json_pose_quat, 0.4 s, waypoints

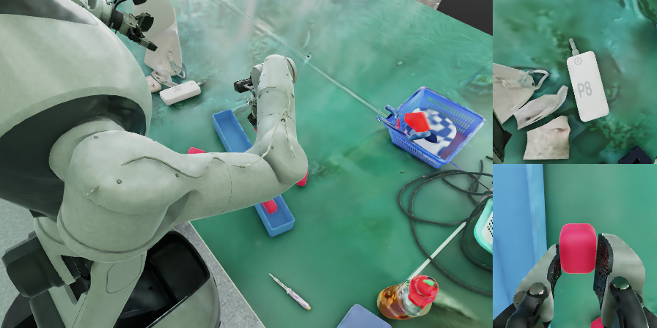R 467 37 93, 5 24 -97, 98 -20 0, 28. L 351 445 247, 74 -31 -59, -39 -92 0, 121. Camera 3 -475 847, 36 45 -82, 78 -62 0
{"right": {"position": [0.467, 0.037, 0.093], "rotation": [0.080, -0.768, -0.628, -0.095], "gripper": 0.028}, "left": {"position": [0.351, 0.445, 0.247], "rotation": [0.090, 0.875, -0.179, 0.441], "gripper": 0.121}}

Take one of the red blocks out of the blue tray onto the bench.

{"right": {"position": [0.480, 0.008, 0.074], "rotation": [0.078, -0.766, -0.631, -0.092], "gripper": 0.025}}
